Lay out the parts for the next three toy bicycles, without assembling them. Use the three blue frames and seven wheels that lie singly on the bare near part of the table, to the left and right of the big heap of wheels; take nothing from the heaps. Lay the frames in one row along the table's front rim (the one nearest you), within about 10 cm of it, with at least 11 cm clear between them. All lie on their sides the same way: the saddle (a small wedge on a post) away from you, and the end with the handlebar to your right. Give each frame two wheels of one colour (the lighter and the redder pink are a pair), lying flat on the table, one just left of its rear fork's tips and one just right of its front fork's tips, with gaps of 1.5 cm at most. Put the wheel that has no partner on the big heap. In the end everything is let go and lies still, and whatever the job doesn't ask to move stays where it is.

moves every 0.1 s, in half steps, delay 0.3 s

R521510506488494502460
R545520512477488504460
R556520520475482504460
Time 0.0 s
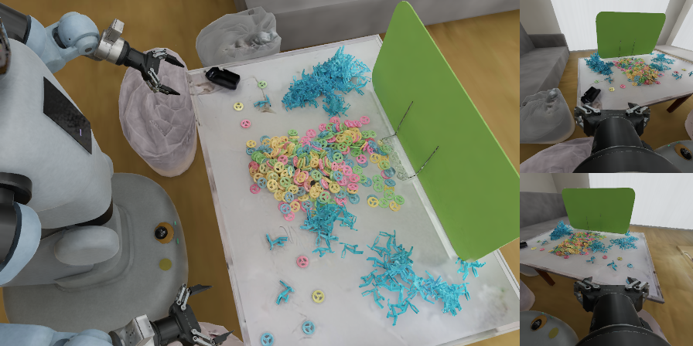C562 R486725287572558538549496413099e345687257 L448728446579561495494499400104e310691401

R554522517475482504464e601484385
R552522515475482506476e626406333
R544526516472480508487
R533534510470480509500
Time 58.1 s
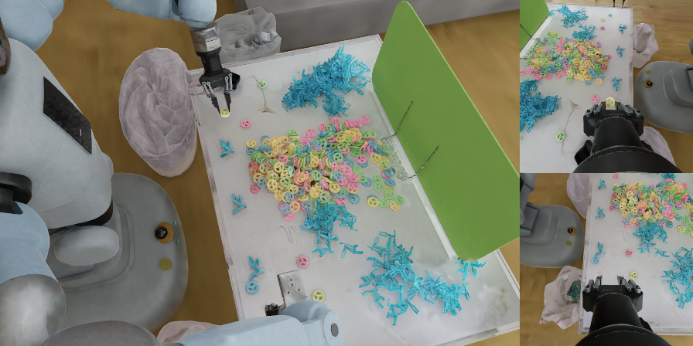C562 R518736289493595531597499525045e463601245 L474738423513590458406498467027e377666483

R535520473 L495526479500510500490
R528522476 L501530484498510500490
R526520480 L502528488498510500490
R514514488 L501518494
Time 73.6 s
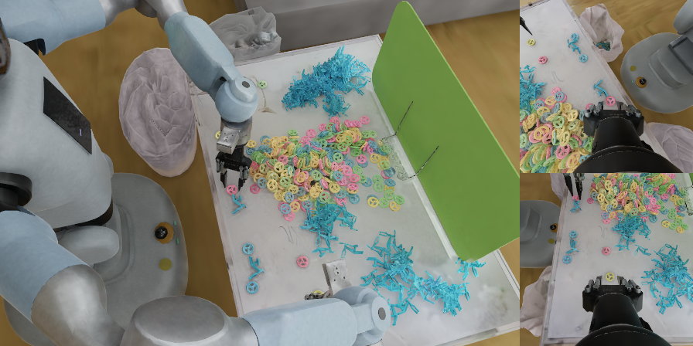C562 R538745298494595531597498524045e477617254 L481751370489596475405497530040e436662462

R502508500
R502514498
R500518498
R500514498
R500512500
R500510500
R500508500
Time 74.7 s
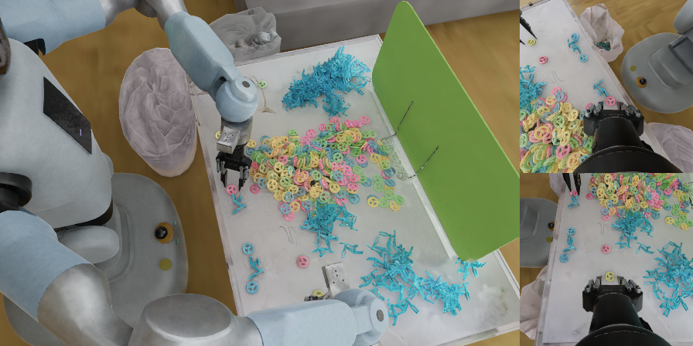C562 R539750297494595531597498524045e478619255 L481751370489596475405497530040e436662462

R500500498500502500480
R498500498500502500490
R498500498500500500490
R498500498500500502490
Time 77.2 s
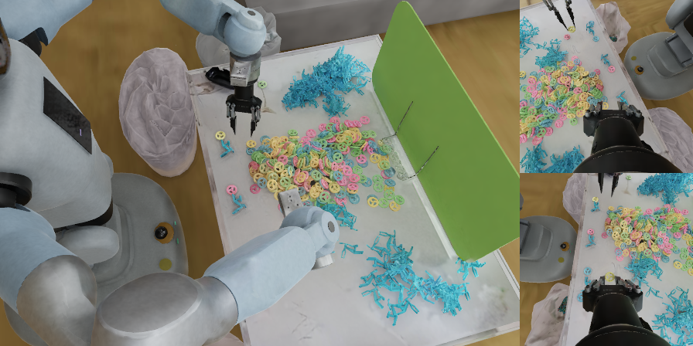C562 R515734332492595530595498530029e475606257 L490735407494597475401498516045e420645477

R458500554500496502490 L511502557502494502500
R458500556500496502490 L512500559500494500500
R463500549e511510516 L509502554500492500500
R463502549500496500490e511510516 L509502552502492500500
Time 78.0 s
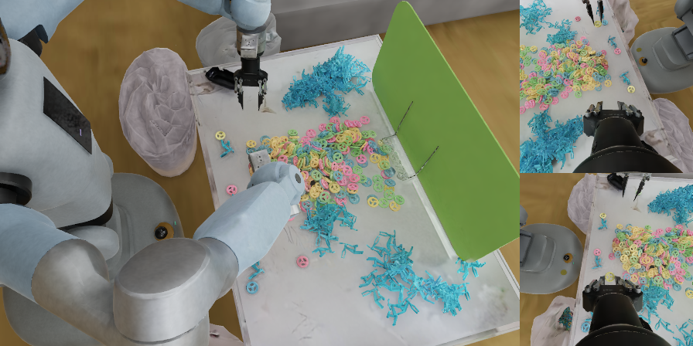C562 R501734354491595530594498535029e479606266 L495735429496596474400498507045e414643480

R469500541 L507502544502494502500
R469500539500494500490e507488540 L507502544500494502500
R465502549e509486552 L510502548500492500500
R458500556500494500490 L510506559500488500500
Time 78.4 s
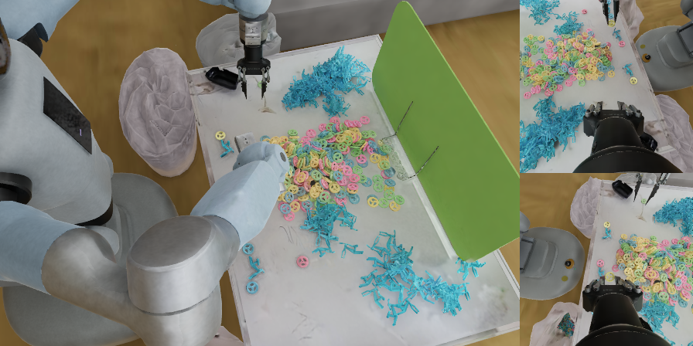C562 R494734363490595530593498537029e482606273 L497735439497597474400498502045e413641481

R463498553500494500490 L509510556500490502500
R463500551 L507516552500490502500
R463502551500494500490e504490560 L508520548500490502500e506496499
R466506547500494500490e504488561 L506524539500490502500e507496497
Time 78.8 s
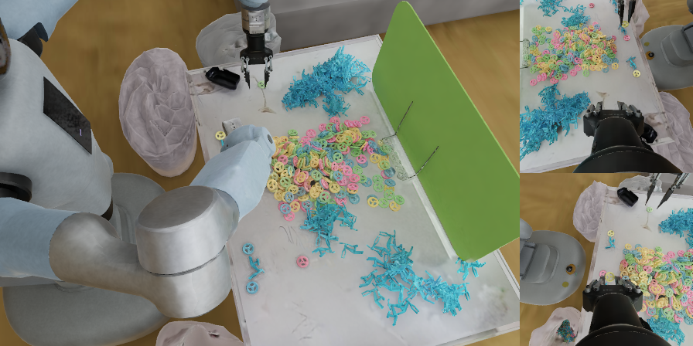C562 R486734375489595530592498540029e484605284 L500735450499597474400498495045e413641481

R475506542498494500490 L507524540502490500500
R480512537500496500490 L507524534500490500500
R478520535500496500490 L502528527500490502500
R484530526500496500490 L500528524500490502500
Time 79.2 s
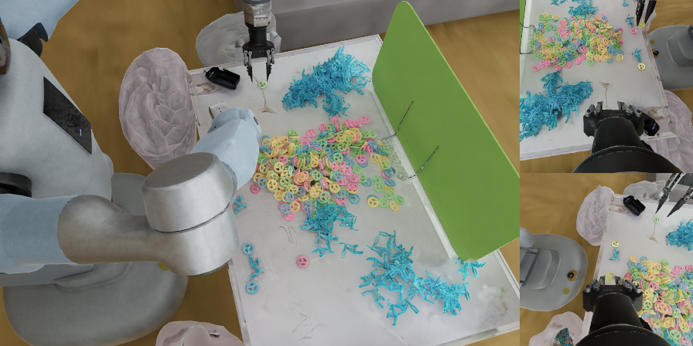C562 R480735383488595529590498543029e485605293 L501738457501596474401498489045e413641481

R488534520500496500490 L501526520500492502500
R495536515500496500490 L501526518500490502500
R496534512500496500490 L500524512500490500500
R501522504 L497516508
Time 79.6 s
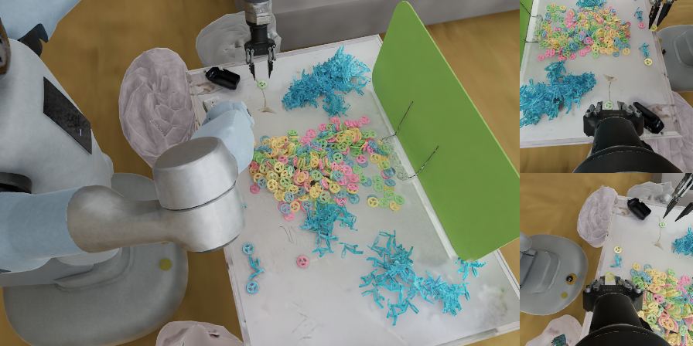C562 R476740389487595529589498546028e487608299 L502743462503596473402498482045e413643481

R502520502 L495508503
R501520504 L498504498e507492497
R499520504 L496504497e509490497
R500516502
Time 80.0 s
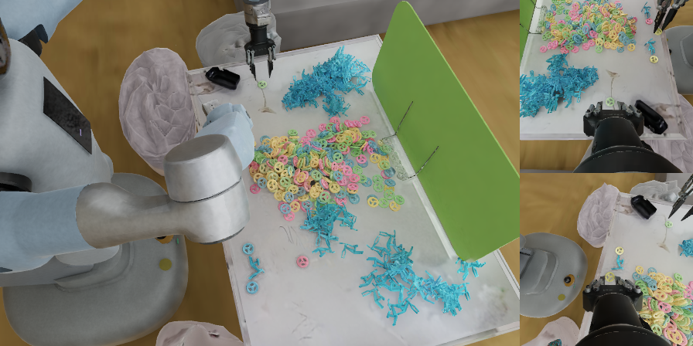C562 R476745391487595529588498547028e488612302 L503745464504596474402498478045e413644480

R502514502
R502514500
R502514500e505520497 L498504498
R502512500e505518495 L498504500
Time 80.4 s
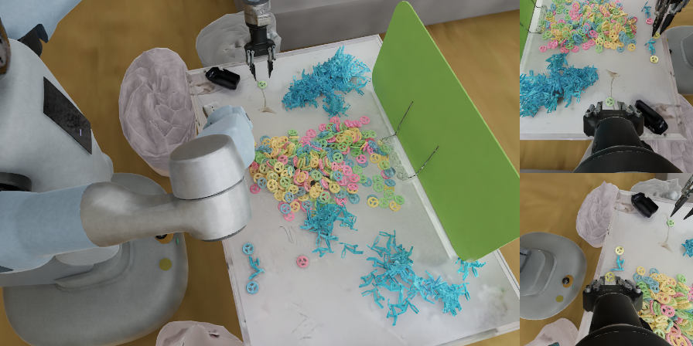C562 R475748392487595529588498547028e488615304 L503745464504596474403498478045e414643480

R500508500
R502502500500498500514
R502502500500498500513
R502502500500500500510
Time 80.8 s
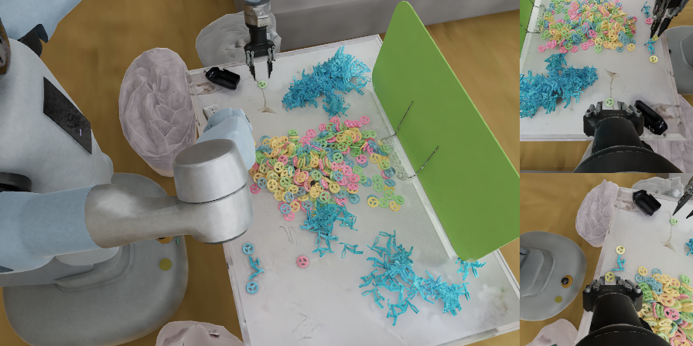C562 R475750392486595529588498548029e489617304 L502746464504596473402498478045e414643480

hold
hold
hold
L500508500
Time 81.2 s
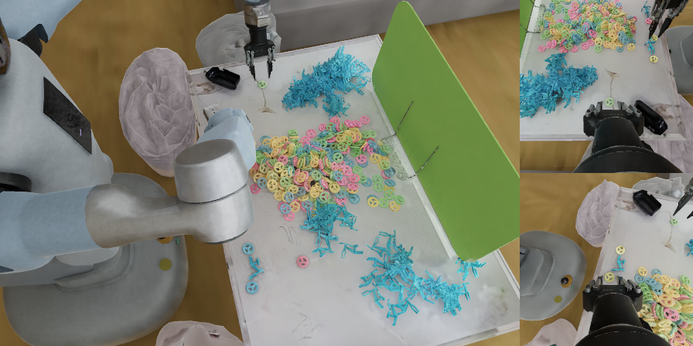C562 R475750392486595529588498548040e489617304 L502746464504596474402498478045e414643480

L500516500
L498520500
L496520499
L498516500
L496516499
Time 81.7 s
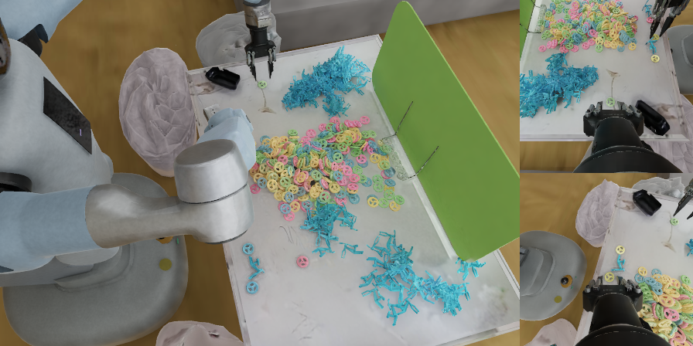C562 R475750392486595529588498548040e489617304 L503748464504596474402498478045e414643480

L496514499
L496512499
L496510499
L496508499500500502473
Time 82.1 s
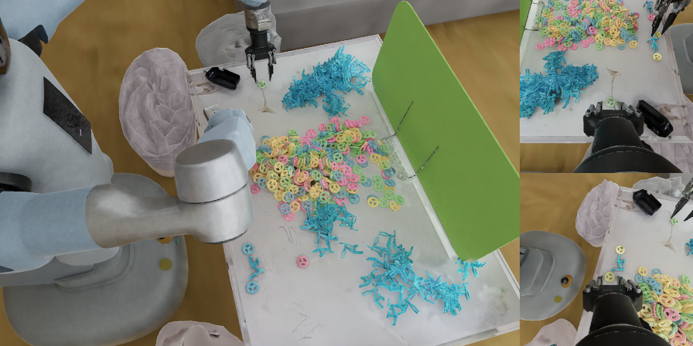C562 R475750392486595529588498548040e489617304 L503750464504596474402498478045e415644480

L496508499500500502473
L496506499500500502480
L496504499500500502495
L496504499
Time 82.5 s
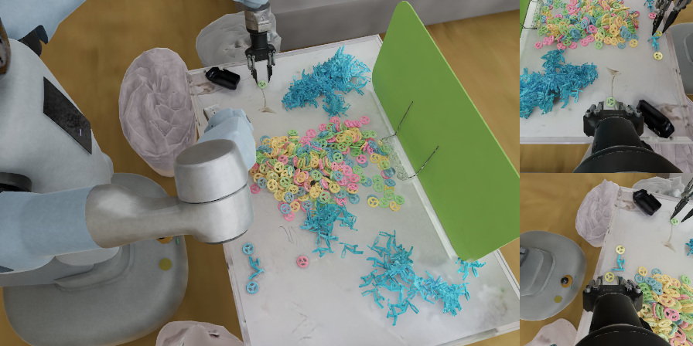C562 R475750392486595529588498548040e489617304 L503751464504596474402498478023e415645479

L496504497
L496504499
L496502499
hold
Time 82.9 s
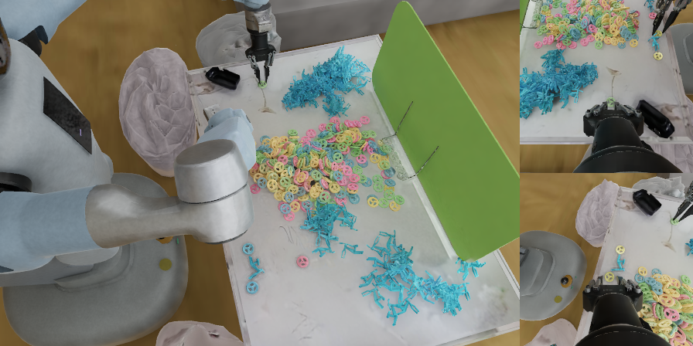C562 R475750392486595529588498548040e489617304 L503751464504596473402497478019e416645479

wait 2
L498502500500500500527
L498502500500500500527
L498502500500500500521
L498502500500500500506
L498480502
L500458502
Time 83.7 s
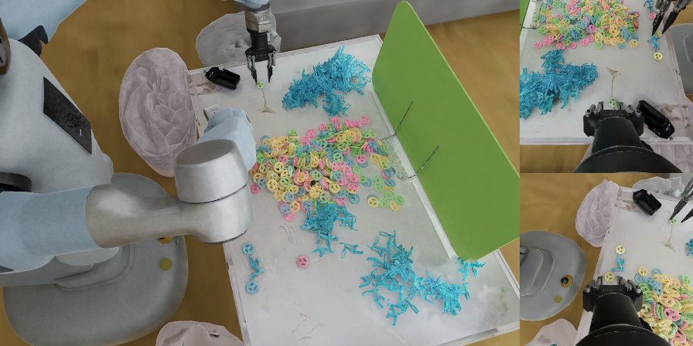C562 R475750392486595529588498548040e489617304 L503751464504596473402498478044e415644479

L506460503
L512476500
L508492499
L508492501
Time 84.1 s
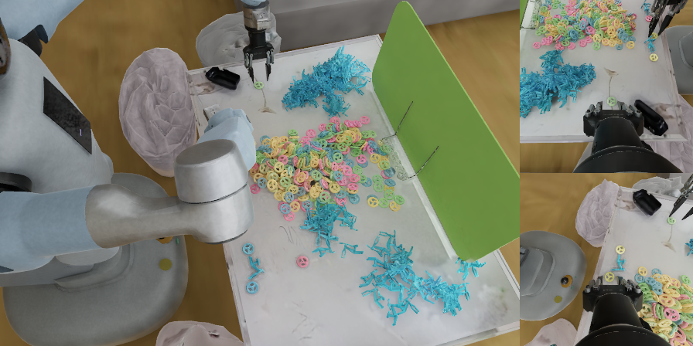C562 R475750392486595529588498548040e489617304 L502747464503596473403497478045e414643480

L508492501
L506494501
L504496501
hold
hold
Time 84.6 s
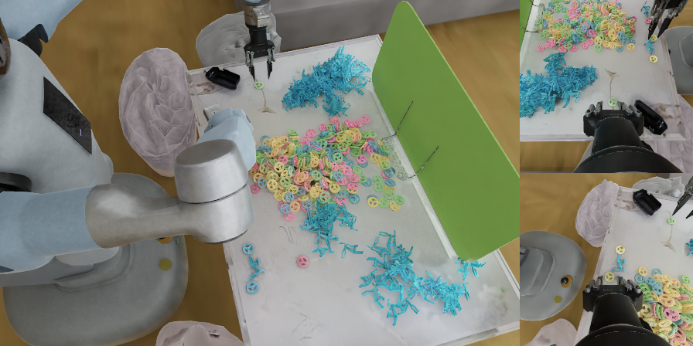C562 R475750392486595529588498548040e489617304 L502746464503596473402497478045e414643480

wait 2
L496502499
L494506499
L490508496
L488510496
L485512495
L484514497
L488512498
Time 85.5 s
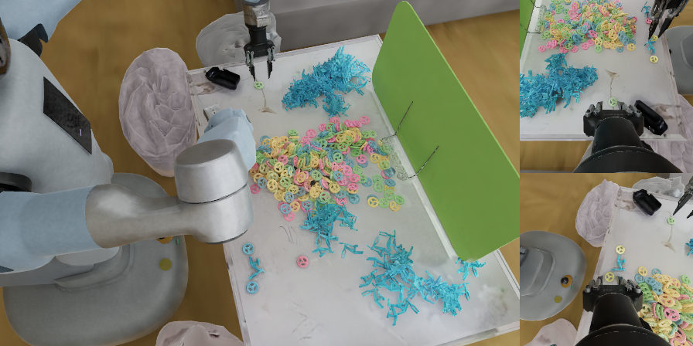C562 R475750392486595529588498548040e489617304 L502746464504596473402498478045e413643481

L492512499
L494514499
L494518499
L494516499
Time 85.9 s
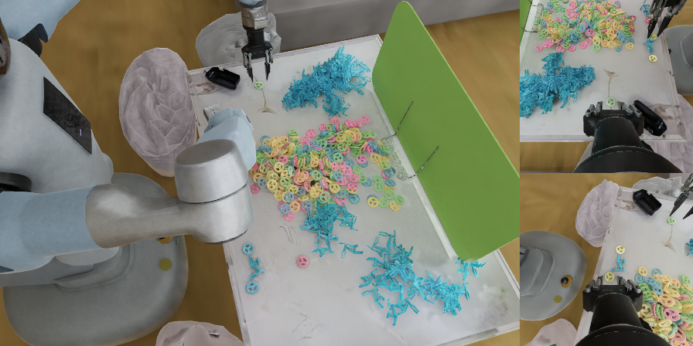C562 R475750392486595529588498548040e489617304 L501748463504596473403498478045e412643481

L496512499
L496510499
L496512499
L496512499
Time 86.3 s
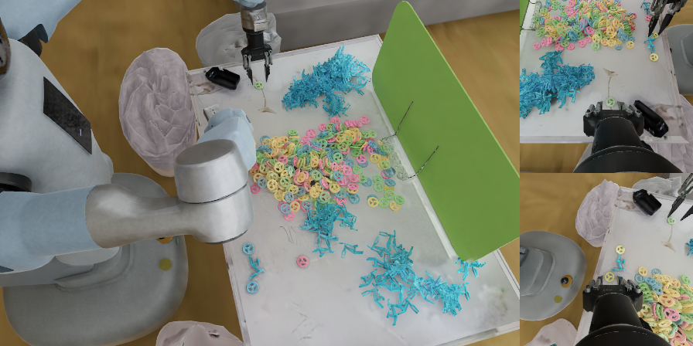C562 R475750392486595529588498548040e489617304 L500750463504596473403498478045e413644481

L496512499
L496510499
L496510499
L496510497
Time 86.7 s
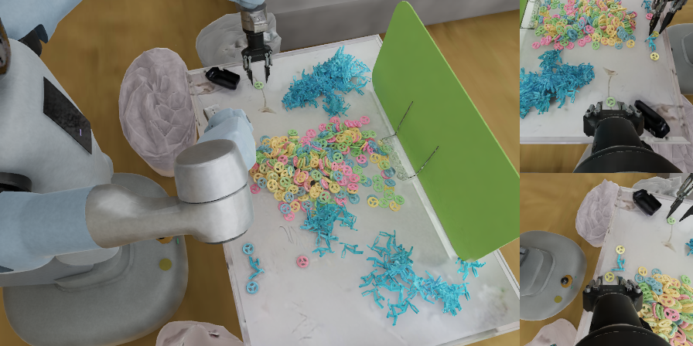C562 R475750392486595529588498548040e489617304 L500751463504596473403498478045e413644481

L496512497
L496512499
L496512499
L494512499
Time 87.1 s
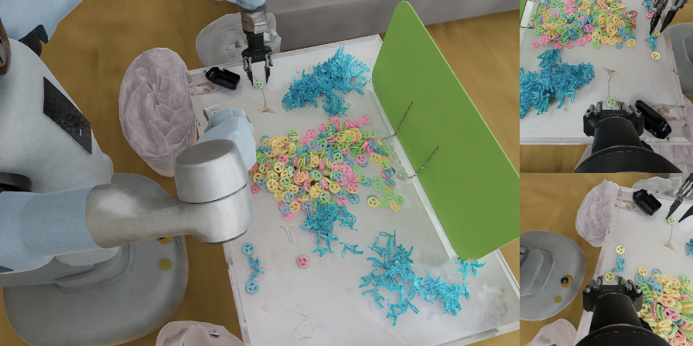C562 R475750392486595529588498548040e489617304 L501752463504596474403498478045e413644481

L500500500
hold
hold
hold
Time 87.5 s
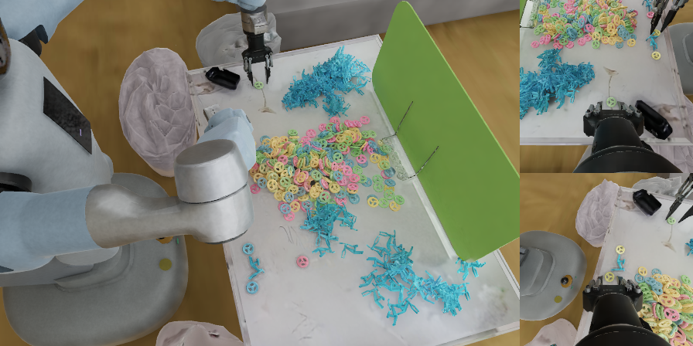C562 R475750392486595529588498548040e489617304 L501752463504596473403498478046e413645480

hold
L494502499
L490500498
L492502499500500500472
L496502501500500500472
L500502502500500500480
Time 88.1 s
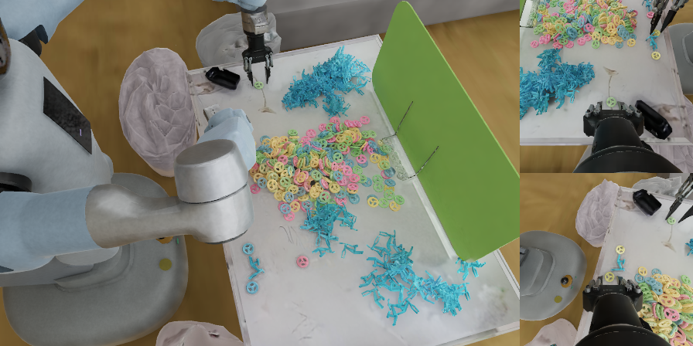C562 R475750392486595529588498548040e489617304 L500752463504596473402497478046e413645480

L498502500500500500491
L498502500500500500491
L498502500500500500491
hold
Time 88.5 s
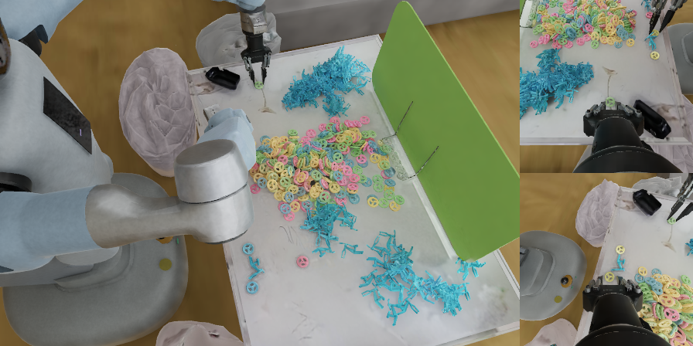C562 R475750392486595529588498548040e489616303 L500752463504596473402498478028e412644481

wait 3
R505468497 L501470494
R508436491 L504438488498500498490
R529420470500504498500 L522412463495500491490
R541424450 L534406443494500489490
R547452439500504500505 L534428431495502491490
R545476441500504500505 L533448437495500491490
R535492447 L525468445497500493490
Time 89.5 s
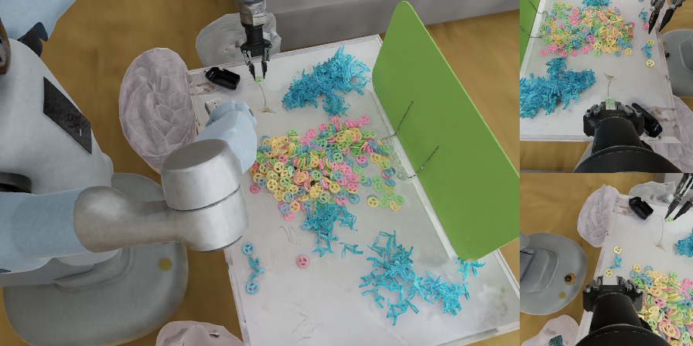C562 R480738386487595529588498547040e487609297 L502739458507596471403500477027e410641482

R539494448500504500500 L528478444497500493490
R544496445 L533484437495500493490e515516494
R541498450500504498500 L526488443495502495490e513518494
R538498454500504498500 L523494445495500495490
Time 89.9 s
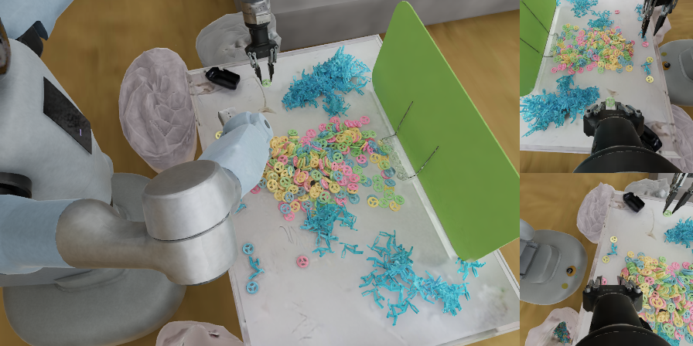C562 R489735374487595529589499545045e484604285 L508732445512594469403505476027e411640482

R540498446500504500500 L528496440495500493490
R536498455 L523498447497500493490
R538498456500506500500 L521498447497500495490
R541496450 L526498442495500493490
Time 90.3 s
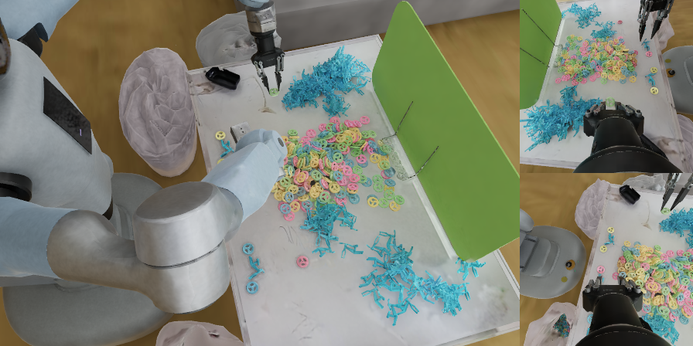C562 R496735364488595529591499542045e482603278 L513731434516593466403508476027e414642480

R536498457 L520498451495502495490
R535498459500504498500 L518498452497500495490
R539498450500504498500 L527496448495498493490
R531498461 L518496454495502495490e512522492
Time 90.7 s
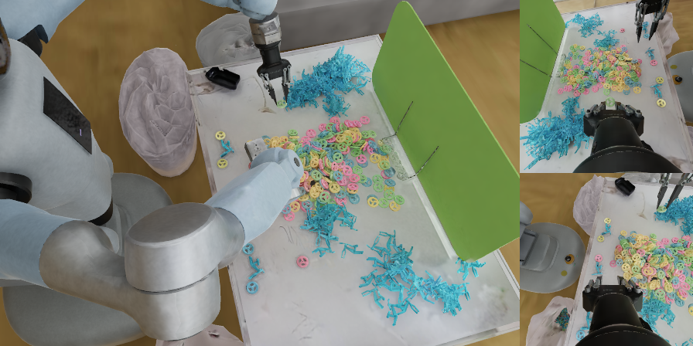C562 R502735356489595529592499540045e481603273 L517731425519591464403511476027e417644479

R530496465500504500500 L515500460496500497490e514522490
R536496457502504500500 L522498451497498495490
R548498443500508500500 L527496438500500500490
R544498446500506500500 L524496441503502507490
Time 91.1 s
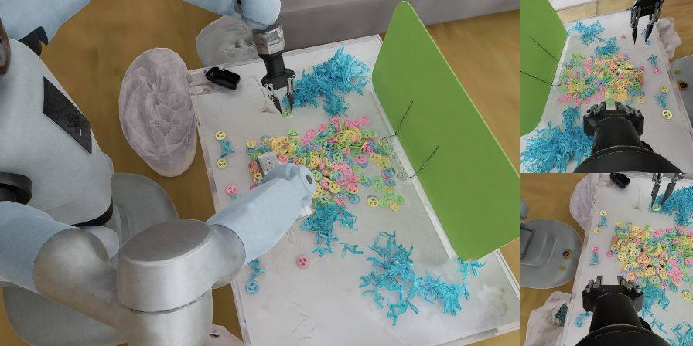C562 R507735349489595530592499539045e479604269 L521731418523590463404513475027e421646477

R541498450500504498500 L527494448505502507490
R539500450500506498500 L528494456505500507490
R536502455500506500500e494516475 L523496457505500507490
R536506457500506500500e496518477 L523496459505500507490
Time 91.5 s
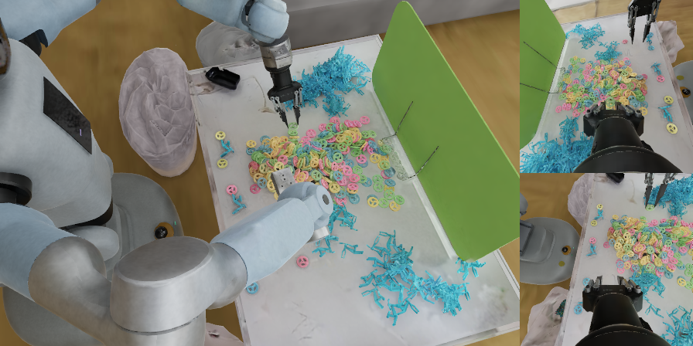C562 R516735338490595530594498535045e478605264 L526731406520591464404511476027e428647472

R530512465 L522498463505502507490
R528516464500506500500 L522498467505502507490
R524520466500506500500 L521500471505500507490
R521522469500506500500 L521502473505500507490
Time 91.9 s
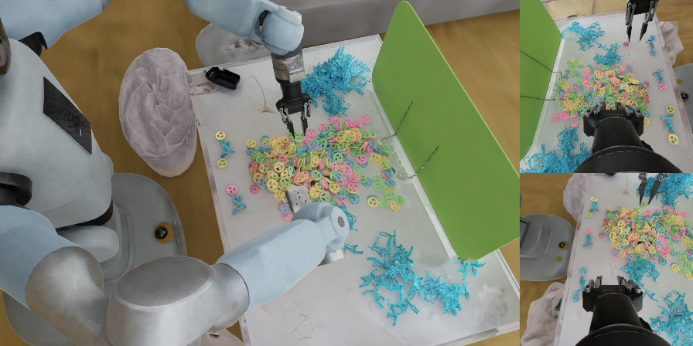C562 R523736330492595531595498532045e477607260 L529731397514593466403507477027e438646464

R517522472 L518504477507500507490
R514522476500504500500 L515504482505500507490
R509514483 L512502490
R508512489500504500500 L511504496503498505490e518478479
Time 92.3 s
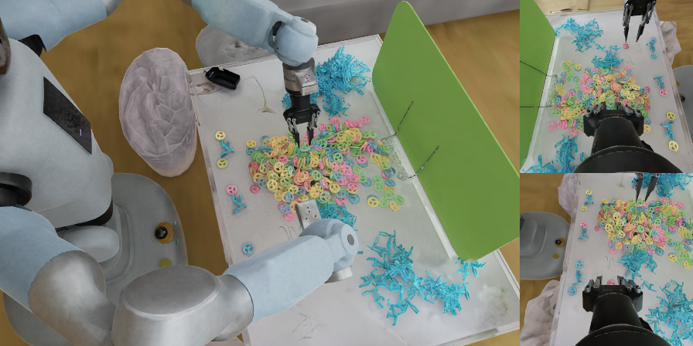C562 R527740324493595531596498529045e477610259 L532733391509595470402502478027e445645457

R508512491 L507504493503500505490e520476475
R506514491500504500500 L509502493506502503490
R505510493 L508502499
R503508492 L506498499
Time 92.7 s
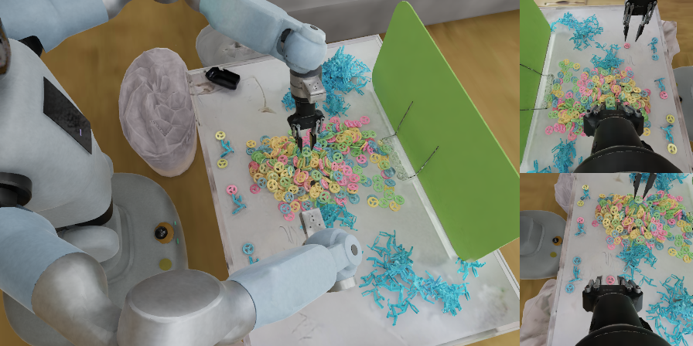C562 R529742322494595531596498527045e478612259 L533734389505596472402498478027e449644452

R504508490500502502500 L504496501
R504510490500504502500 L502496500
R503510492 L502496500e505478495
R501506496 L502496500e505478495
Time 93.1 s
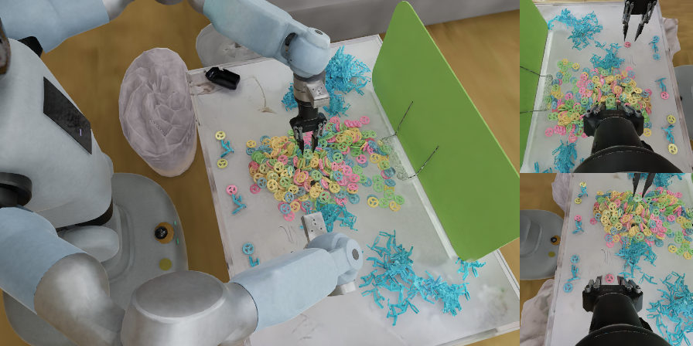C562 R530744320494595531597498525045e478613259 L534735389504596473402498478027e451642450

R501502496 L504496503
hold
hold
hold
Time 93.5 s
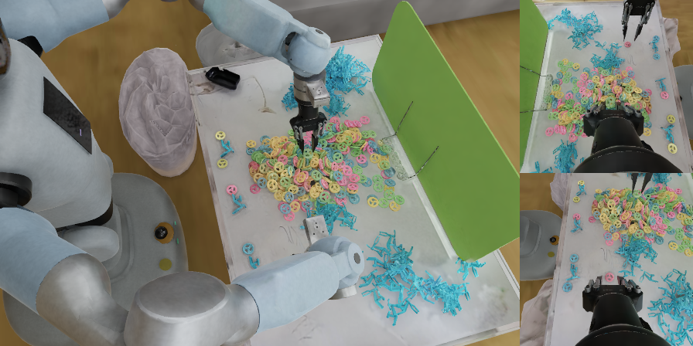C562 R530745320494595531597498524045e479614259 L534734389504596474402499478027e451640450

L500506500
L502508500
L502510500
L500512500
